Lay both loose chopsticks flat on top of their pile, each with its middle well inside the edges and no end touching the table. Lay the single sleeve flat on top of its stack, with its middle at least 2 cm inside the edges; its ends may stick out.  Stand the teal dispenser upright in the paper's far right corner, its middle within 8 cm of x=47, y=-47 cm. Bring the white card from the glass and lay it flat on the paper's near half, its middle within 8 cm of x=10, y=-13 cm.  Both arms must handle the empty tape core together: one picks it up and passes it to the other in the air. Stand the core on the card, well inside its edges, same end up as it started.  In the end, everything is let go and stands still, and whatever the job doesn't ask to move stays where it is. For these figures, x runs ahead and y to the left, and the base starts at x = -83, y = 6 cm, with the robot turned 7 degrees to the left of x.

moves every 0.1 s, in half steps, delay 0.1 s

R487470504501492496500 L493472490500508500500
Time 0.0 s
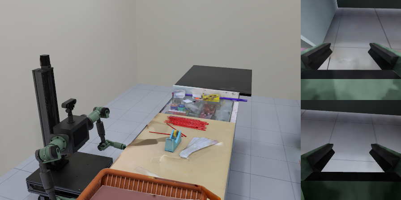C520 R459892607570568476470497405077e323847644 L514902823572566477469500405078e381849870 E500502

R471436503501488489500 L487444479500516500500
R454402508503482482500 L480414469500522500500
R439380513504474478500 L471390461502530499500
R434370510503472476500 L470378457502534499500
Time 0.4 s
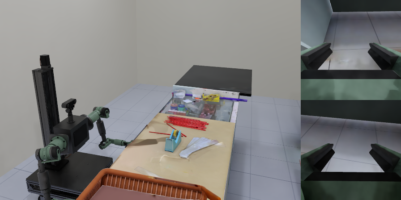C520 R449870613581558492489502401077e309845633 L509881816566566464452500412078e387846881 E500502

R436372510504474478500 L471380461500532500500
R437370512504472478500 L472376458500532500500
R439370513503472476500 L472376458501532497500
R435368514504474478500 L472374456501532497500
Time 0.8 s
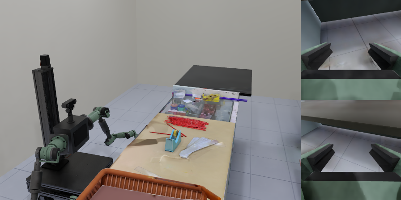C520 R437847616588546510509504401077e292837619 L503858809557565450435499424078e400839890 E500502

R437370513504474478500 L470378459500532500500
R438368515505472477500 L472376458500534500500e606440523
R438366517505472477500 L470378459502532499500
R440370515504474478500 L472374458501532497500
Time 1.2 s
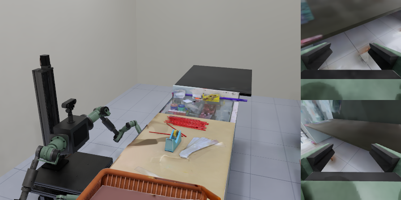C520 R424818620590530531531503405077e280828609 L497831799543565438419499442078e421828894 E500502

R440372515506474479500 L472372457499534498500
R455404510503480484500 L473378460499532498500
R470434505503488489500 L473382462499530498500
R485466500503494495500 L480412471499522498500
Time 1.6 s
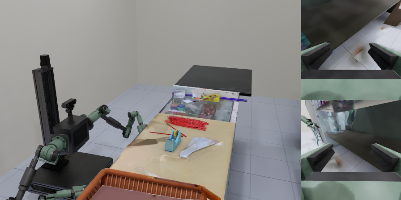C520 R413797624587518546547501412077e277823605 L489803789526564428406498465078e442812890 E500502

R497488497 L490438482501514497500
R501494496 L495472491501508497500
R501494496 L499494498
R501496496
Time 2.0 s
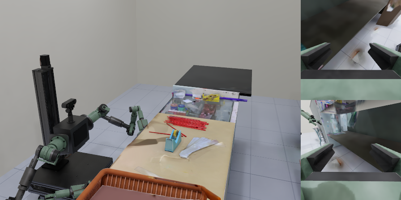C520 R413797624587518547547501412077e277822604 L488797787523564426405500470078e448806888 E500502

R501496496
R501496496
R501496496
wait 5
R498500494e497496497
R493504483498502507500e493484485
R483506467497502516500e489464466
R475504449494502521500e484442449
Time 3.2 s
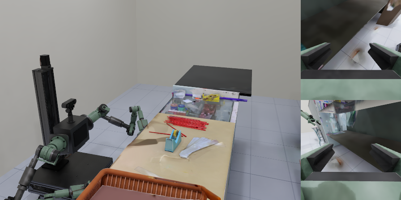C520 R411797620586522545546502411077e276817600 L488797787523564427405500470078e448806888 E500502

R470500438491504526500e483422438
R466492433489506533500e486404429
R463484430489506537500e492384423
R463472430489506539500e501366424
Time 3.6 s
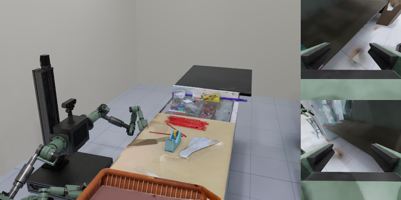C520 R403795603578548539540508409077e274794584 L488797787523564427405500470078e448806888 E500502

R468458439487508540500e514354426
R477448453486508542500e532344435
R485436467486508542500e553336443
R493434485484510541500e568338457
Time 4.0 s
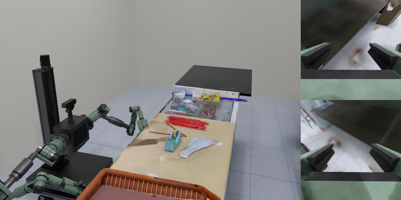C520 R398783593562574528529511405077e283762572 L488797787523564427405500470078e448806888 E500502

R504432507483508539500e587342470
R514434525485508538500e605350486
R518444543485508538500e620362500
R523452558484506536500e628382512
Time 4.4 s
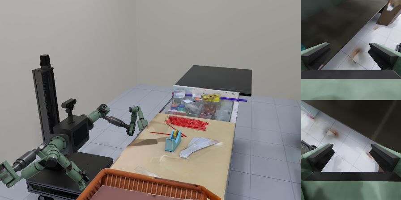C520 R400770599540591515519508402077e303733569 L488797787523564427405500470078e448806888 E500502

R523462566488504533500e629400524
R523470572488502529500e624420532
R522482577488502527500e622438539
R517490572490502522500e610456541
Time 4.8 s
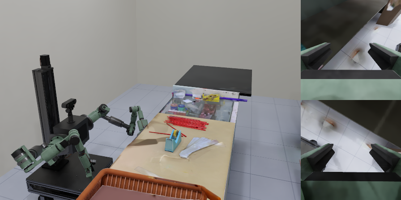C520 R404764612521597507514504401077e325717574 L488797787523564427405500470078e448806888 E500502

R512494565492500519500e594468539
R509496556492500515500e577478537
R506500540495500512500e555488527
R503502524498500507500e533494517
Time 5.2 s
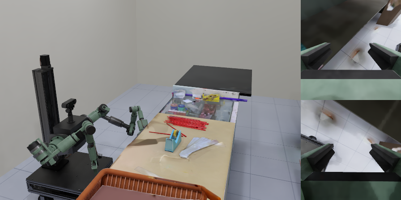C520 R407763624510600501514500401077e342711580 L488797787523564427405500470078e448806888 E500502

R501502508e512498505
hold
hold
hold
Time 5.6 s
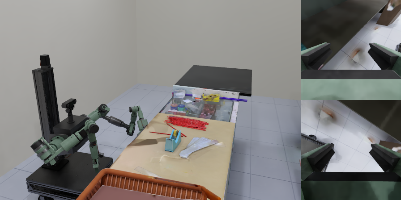C520 R407763625509600501513500401077e345711582 L488797788523564427405500470078e449805888 E500502

hold
L497498497e505494496
L489496487505504503500e517482493
L480496475510508505500e531460486
L471492469515510508500e542442480
L466490471519512509500e547424477
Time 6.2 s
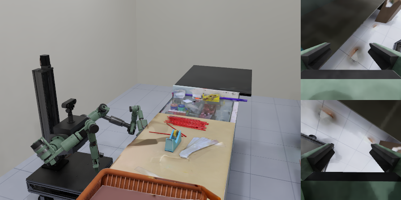C520 R407763625509600501513500401077e346711582 L484797783517570431403498474078e454798885 E500502

L465488475525510507500e550408474
L467486487530506509500e550390474
L474482504534502508500e545376475
L482476522538496507500e535366478
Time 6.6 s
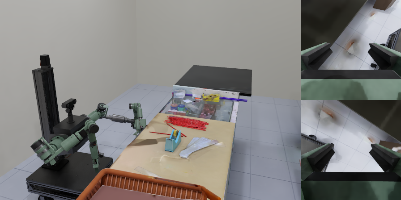C520 R407763625509600501513500401077e345711582 L476795780508585447402495478078e463776880 E500502

L491468538538490509500e522364485
L498460553536482508500e510362491
L503448564533474506500e497362499
L506440572532470507500e489366504
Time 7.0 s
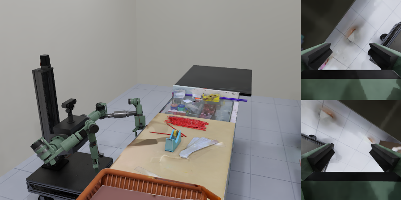C520 R407763625509600501513500401077e345711582 L475788791506596474406496465078e466748878 E500502

L503434575527468506500e479376507
L500432573523466507500e471390513
L496430568519464507500e467400515
L493432563513466507500e466416519
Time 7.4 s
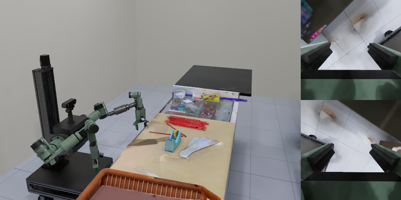C520 R407763625509600501513500401077e345711582 L475774807504600494419500441077e461725880 E500502

L491442551508472506500e469434520
L490452541506476505500e471448515
L493464530503482503500e479466513
L495480516501490502500e488482508
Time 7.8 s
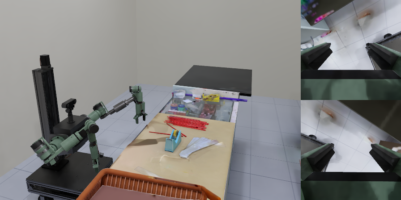C520 R407763625509600501513500401077e345711582 L473764817500600499432500427077e456713883 E500502

L497494505e496492501
hold
hold
hold
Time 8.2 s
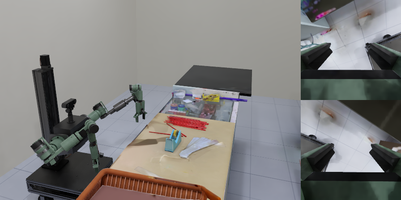C520 R407763625509600501513500401077e345710582 L473763817500600500432500426077e455710884 E500502

hold
R500486500e500486500 L500486500e501486497
R500472500e500472500 L500472500e501472497
R500468500e501466497 L500468500e504464499
R501468502e504462492 L500468500e509462501
R500464500e504458492 L500464500e509458501
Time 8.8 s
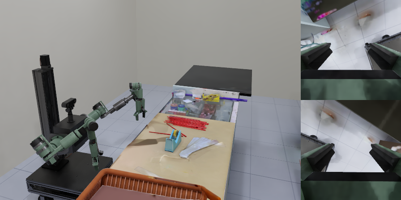C520 R407756625508600501513500401077e345705583 L473756818500600499433499426077e454705884 E500502

R500464500e504460492 L500464500e506460500
R500464500e505462490 L500464500e509460501
R499466498e505458490 L500464500e509458501
R500466500e504460492 L500464500e509460501
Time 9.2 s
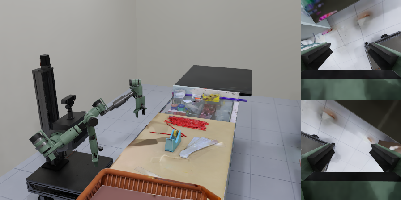C520 R407750626509600501513500401077e345698583 L473750818500600499433499426077e454698884 E500502

R501466502e505460490 L500466500e511460503
R499464498e503458491 L500464500e511458503
R500464500e504460492 L500464500e509460501
R502466499e505460490 L500466500e511460503
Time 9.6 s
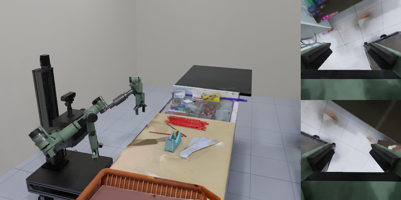C520 R407743625509600501512500401077e345691583 L473743818500600499433499426077e453692884 E500502

R499466498e505458488 L500464500e511456503
R500464500e503458491 L500466500e509458501
R500464500e502460493 L500464500e507460502
R500466500e505462490 L500466500e509460503
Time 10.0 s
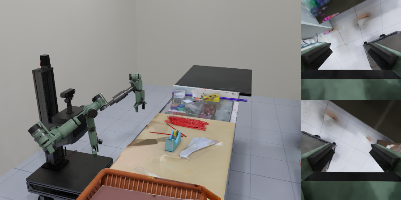C520 R407735625508600501513500401077e345684583 L473735817500600499433500426077e454684884 E500502

R500464500e503458491 L500464500e509458503
R500464500e504458492 L500464500e509460501
R500466500e503460491 L502466499e511460503
R500464500e505458490 L501466502e511458503
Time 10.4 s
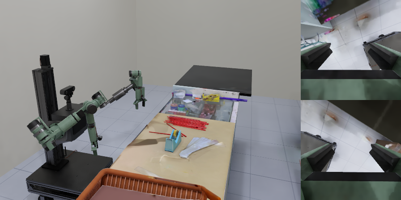C520 R407728626508600501513500401077e345677583 L473728817500600499432499426077e453677884 E500502

R500464500e504460492 L500464500e509460501
R500464500e503460495 L500464500e506460500
R500466500e504462492 L500466500e509460501
R500464500e503460491 L500464500e509458501
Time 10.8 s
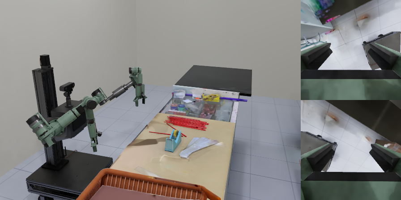C520 R407722626508600501513500401077e345670583 L473722817500600499433499426077e454671884 E500502

R500466500e502460493 L500464500e506460500
R501466502e505460490 L500466500e509462503
R500464500e505458490 L500466500e509458503
R500464500e504460492 L500466500e509460501
